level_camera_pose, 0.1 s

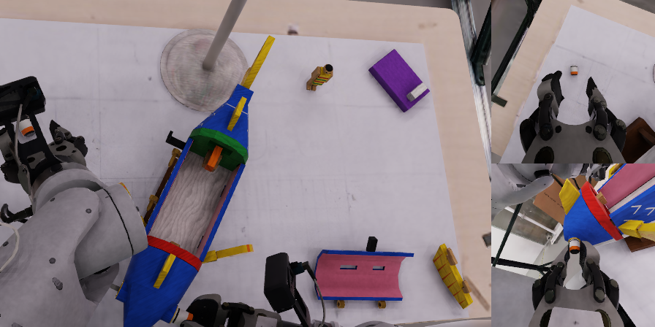R 132 736 13, -96 18 23, 29 70 66, 18. L -75 782 252, -33 70 63, 88 -1 47, 43. Camera 852, 26 92 28, 96 -27 0
R533684253404518523529570566018 L481696313467570563588499547043

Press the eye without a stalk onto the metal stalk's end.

R533684253404518523529570566000 L481697314466570562588500548044
